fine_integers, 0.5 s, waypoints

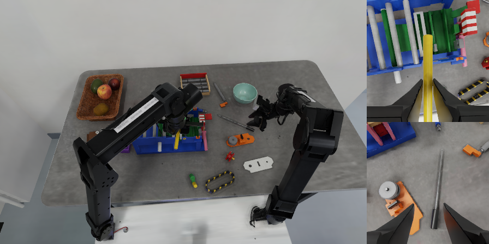R 384 -309 82, 22 54 -81, 89 -46 -6, 41. L 280 18 212, 25 -4 -97, -19 -98 0, 13. Camera -134 23 865, 57 -4 -82, -8 -100 -1
38441,-30939,8165,-23058,-13743,-6939,4092,27965,1753,21170,30820,-2920,3930,1257

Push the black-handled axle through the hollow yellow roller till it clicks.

35573,-36620,6140,-23481,-11994,-9154,4014,32054,2091,19991,31001,-1776,3943,0
